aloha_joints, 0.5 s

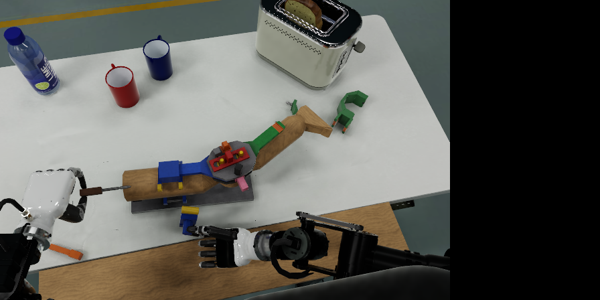R joints 33 -11 23 91 18 -31 -17, 329 68 83, 67 73 15, 8 13 -99, 19, tips -58 127 175, -65 171 193, -64 126 142, -82 132 131, -102 138 120. L joints -1 35 -80 -113 126 -24 17, 425 261 145, 26 -42 -87, 95 -4 31, 13, tips 20 128 183, 22 179 192, 28 136 142, 50 141 136, 71 145 129. Camera 98 30 867, 46 -8 -89, -17 -99 0
[-0.015, 0.603, -1.394, -1.967, 2.194, -0.422, 0.302, 0.14, 0.020, 0.128, 0.183, 0.022, 0.179, 0.192, 0.028, 0.136, 0.142, 0.050, 0.141, 0.136, 0.071, 0.145, 0.129, 0.570, -0.200, 0.408, 1.592, 0.313, -0.542, -0.295, 0.21, -0.058, 0.127, 0.175, -0.065, 0.171, 0.193, -0.064, 0.126, 0.142, -0.082, 0.132, 0.131, -0.102, 0.138, 0.120]

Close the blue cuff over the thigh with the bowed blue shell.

[-0.015, 0.603, -1.394, -1.967, 2.194, -0.422, 0.302, 0.00, 0.020, 0.128, 0.183, 0.022, 0.179, 0.192, 0.028, 0.136, 0.142, 0.050, 0.141, 0.136, 0.071, 0.145, 0.129, 0.739, -0.146, 0.320, 1.540, 0.201, -0.599, -0.327, 0.00, -0.058, 0.127, 0.175, -0.065, 0.171, 0.193, -0.064, 0.126, 0.142, -0.082, 0.132, 0.131, -0.102, 0.138, 0.120]
